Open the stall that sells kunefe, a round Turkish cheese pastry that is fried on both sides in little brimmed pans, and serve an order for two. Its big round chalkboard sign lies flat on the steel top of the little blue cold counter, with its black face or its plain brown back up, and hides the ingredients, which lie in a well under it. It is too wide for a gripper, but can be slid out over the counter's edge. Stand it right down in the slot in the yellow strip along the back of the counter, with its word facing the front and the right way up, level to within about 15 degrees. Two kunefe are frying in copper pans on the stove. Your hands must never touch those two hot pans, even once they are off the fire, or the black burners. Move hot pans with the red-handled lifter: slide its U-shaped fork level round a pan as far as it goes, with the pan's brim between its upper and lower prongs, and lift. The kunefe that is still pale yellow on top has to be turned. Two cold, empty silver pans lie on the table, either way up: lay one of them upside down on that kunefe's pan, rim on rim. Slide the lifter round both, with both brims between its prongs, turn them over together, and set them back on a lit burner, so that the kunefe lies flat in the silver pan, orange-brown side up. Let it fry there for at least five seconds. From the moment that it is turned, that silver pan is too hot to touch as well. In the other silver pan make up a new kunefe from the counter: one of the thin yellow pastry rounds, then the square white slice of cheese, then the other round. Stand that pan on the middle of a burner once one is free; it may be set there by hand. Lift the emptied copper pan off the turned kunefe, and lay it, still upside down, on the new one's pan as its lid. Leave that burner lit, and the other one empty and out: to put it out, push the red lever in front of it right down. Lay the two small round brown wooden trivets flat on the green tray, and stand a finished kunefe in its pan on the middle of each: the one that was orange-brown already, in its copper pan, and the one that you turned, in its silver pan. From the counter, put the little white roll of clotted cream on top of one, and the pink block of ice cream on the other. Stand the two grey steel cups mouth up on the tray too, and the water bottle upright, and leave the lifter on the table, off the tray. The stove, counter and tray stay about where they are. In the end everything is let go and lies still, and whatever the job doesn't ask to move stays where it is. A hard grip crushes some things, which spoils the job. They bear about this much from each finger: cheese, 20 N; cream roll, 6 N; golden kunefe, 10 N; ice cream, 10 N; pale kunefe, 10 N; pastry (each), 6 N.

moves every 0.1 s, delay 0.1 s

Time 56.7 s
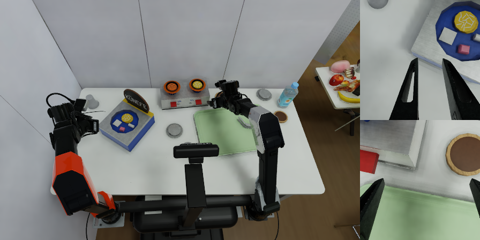C558 R559719419479573565596503528092 L417692368508570571599500489026

R520505509497504497500
R518506509497504497500
R516507509497504498500
R515506508497503498500
R511504506498502498500
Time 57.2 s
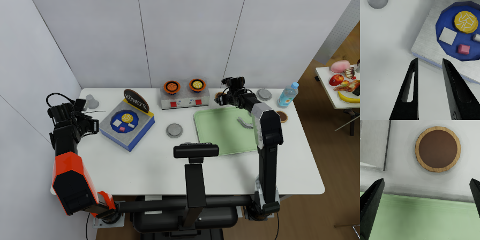C558 R567722423486577562598501522092 L417692368508570571599500489026

R507504506
R504505506
R503506506
R502506506
R501504506
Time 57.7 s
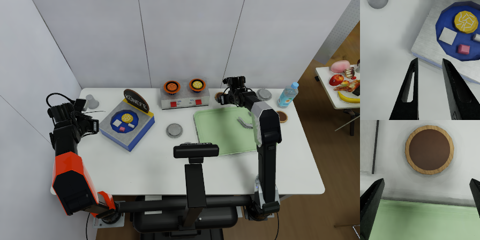C558 R568724425487578561598500521092 L417692368508570571599500489026

R501504506
R501502504
R501501503
R501499502
R501499502
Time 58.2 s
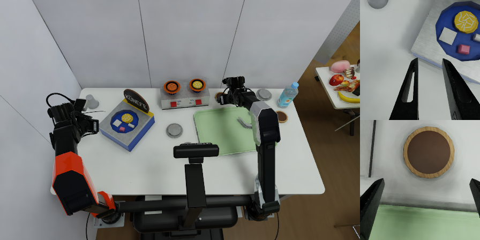C558 R568725426487578562598500521092 L417692368508570571599500489026

R501499502
R501499502
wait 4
R499510510499501500500
R497521520
R498522516
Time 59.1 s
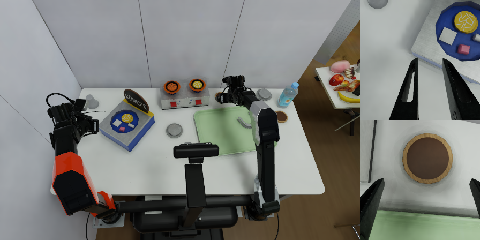C558 R568727431487577563598499521092 L417692368508570571599500489026

R498522512
R498518513
R498513514
R499513509
R500510505
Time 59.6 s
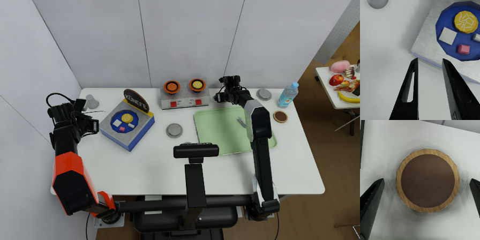C558 R566735437487578562598500521092 L417692368508570571599500489026

R500506504
R500502502500500500463
R500501500500500500463
R500501499500501500476
R500500499500501500482
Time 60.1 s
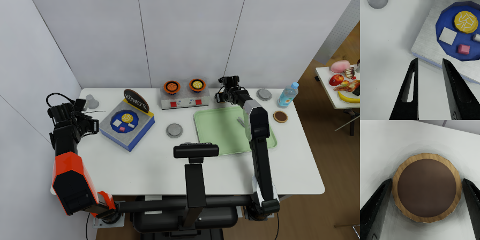C558 R566736438488577562598499520075 L417692368508570571599500489026

R500500499500500500482
R500501498499500500482
R500492498
R500483499
R499476501
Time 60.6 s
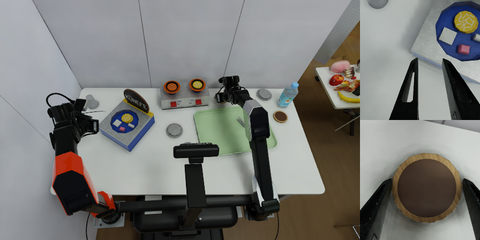C558 R567735437488579560598499520075 L417692368508570571599500489026

R499473503
R499483502
R499492502
hold
hold
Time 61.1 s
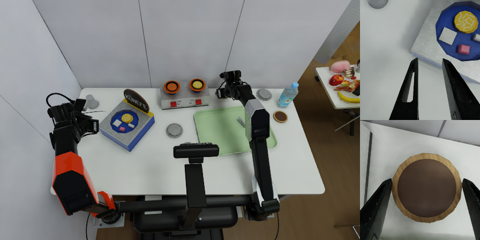C558 R567728438488578561598499520075 L417692368508570571599500489026

hold
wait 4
R493501487500498500490
R487502473500495500490
R482501462499493500490
R485495474500495500490
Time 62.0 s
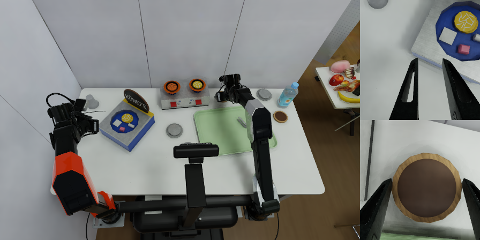C558 R564730430486578560597500524075 L417692368508570571599500489026

R486496476500495500490
R485499472501495500490
R483502463499494499490
R486498475500495500490
R487497476500495500490
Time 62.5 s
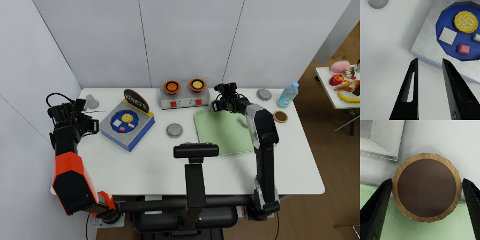C558 R557730417481579558595500532075 L417692368508570571599500489026

R486499472501494500490
R482500464500493499490
R485499475500495500490
R487499476500495500490
R487500474500495500490
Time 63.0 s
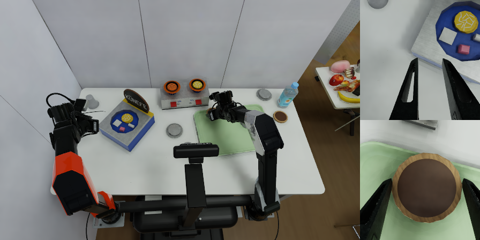C558 R551730405477579557592499539075 L417692368508570571599500489026

R485501469500494500490
R487499477500496500490
R491502483500497500490
R493506486
R494507486500498500490
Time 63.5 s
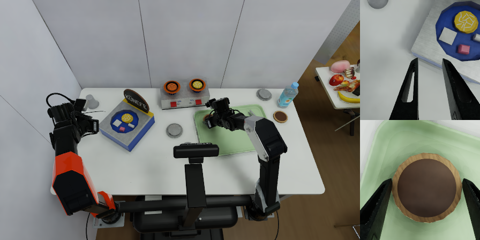C558 R546731395473579554589500545075 L417692368508570571599500489026

R494506488500498500490
R496502494
R498503497
R500505499
R500507499
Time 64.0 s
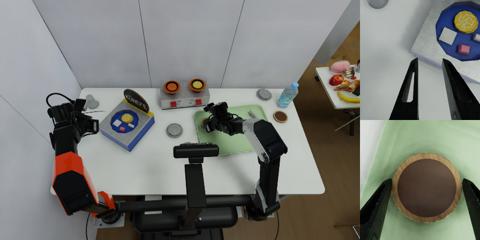C558 R545734392472579554589500546075 L417692368508570571599500489026

R500507499
R499507499
R500507499
R500505499500499499519
R500504498499499499519
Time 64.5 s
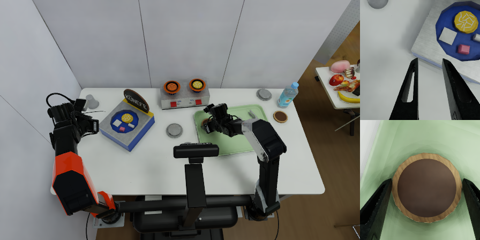C558 R544735392472579555589500546077 L417692368508570571599500489026

R500504498499500499515
R500502499
R499502499
R499502499
R499502499
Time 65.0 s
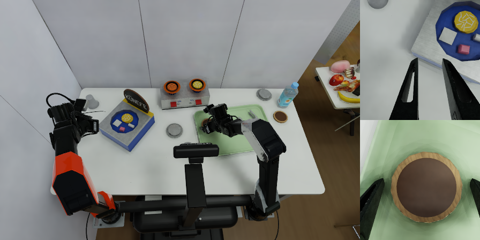C558 R544736392472579555589499546092 L417692368508570571599500489026

R500502499
R500502499
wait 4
R506488490
R512475482
R524473483501504501500
R532472493504508502500
R531481497503508501500
R532487500502509501500
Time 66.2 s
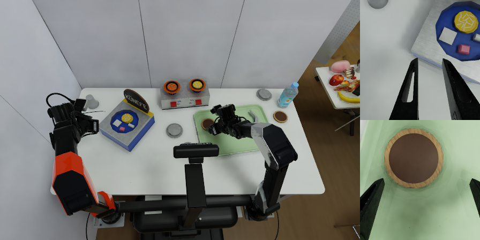C558 R555729386476580555591499540092 L417692368508570571599500489026

R535491503502510501500
R541492504502512500500
R529492503502508500500
R529491503503508501500
R535492503503510501500
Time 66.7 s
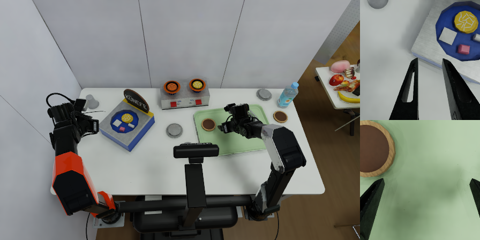C558 R569728387485580558596499527092 L417692368508570571599500489026

R542491503503512500500
R529491503502508500500
R528491503502508501500
R534492503502509501500
R542490504503512500500
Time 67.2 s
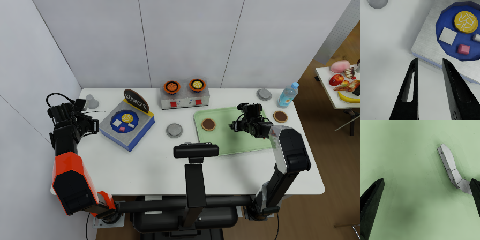C558 R585727388494580560599499511092 L417692368508570571599500489026

R529491503503508500500
R528492503503508500500
R534491504503509500500
R542490504503511499500
R530491504502508499500
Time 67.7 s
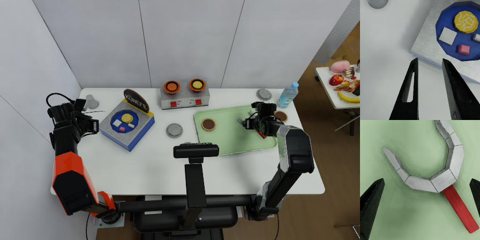C558 R601725389503579561600499496092 L417692368508570571599500489026

R529492503502508500500
R534493504502510500500
R542493503502512500500
R530493503502508500500
R530493503502508500500
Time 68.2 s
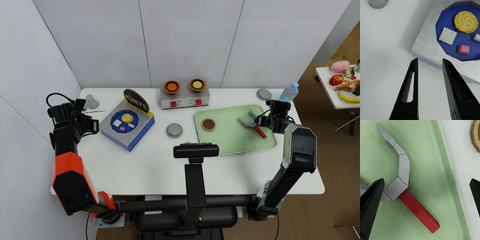C558 R616724390512579560598499481092 L417692368508570571599500489026

R534492503502510499500
R540492503503511499500
R530494502502508499500
R526496503502507500500
R523496504502506500500
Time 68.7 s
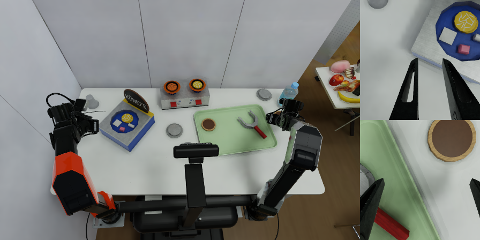C558 R629723392520578559595499469092 L417692368508570571599500489026

R523497504502506499500
R518497504502505499500
R514496503502504500500
R511497504502503499500
R509499505
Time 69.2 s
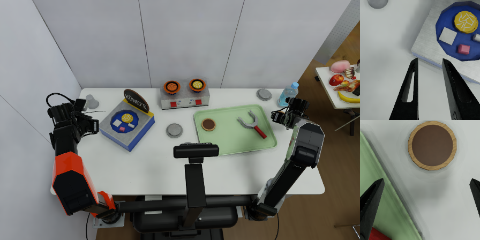C558 R636723393523578558593500463092 L417692368508570571599500489026

R507501506
R507500506
R506499505
R506499505
R505497503
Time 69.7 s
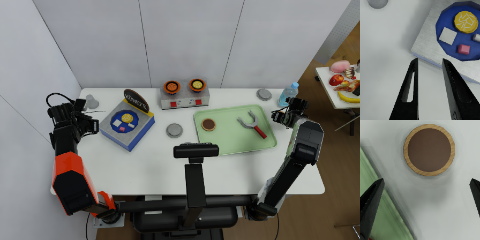C558 R637726395524578558593499463092 L417692368508570571599500489026

R504496502
R504494502
R503494502
R503494501
R503494501
R503495501
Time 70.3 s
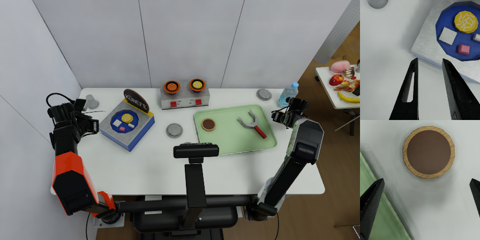C558 R638726395524578558593499462092 L417692368508570571599500489026

R502496500
R501497501
hold
hold
hold
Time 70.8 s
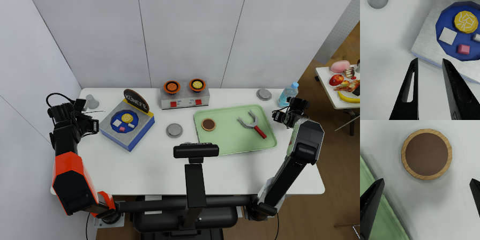C558 R638725396525577558592499462092 L417692368508570571599500489026

R504510509
R508522519
R507522515498500501500
R505523511497500502500
R505518513
R505515513
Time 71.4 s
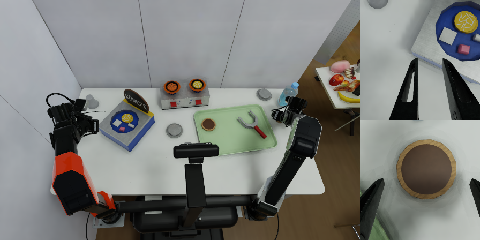C558 R641732403525577559592499462092 L417692368508570571599500489026

R504516509
R502510506
R501506505
R500504502500500500463
R499503501500500500463
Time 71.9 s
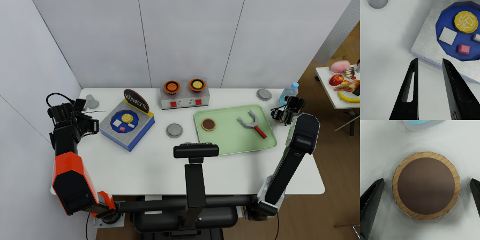C558 R643736406525577559592500462080 L417692368508570571599500489026

R499503500499500500476
R499503500499500500482
R499503499499500500482
R499503499499500500482
R499494499
R500485500
R499478500
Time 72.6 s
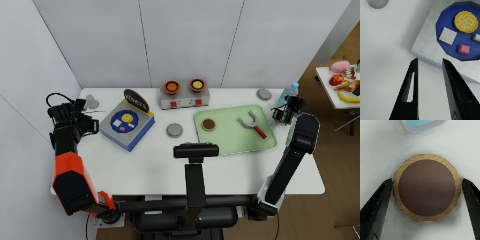C558 R643735405524579557592499461074 L417692368508570571599500489026

R500472502
R500479502
R500489501
R500497500
hold
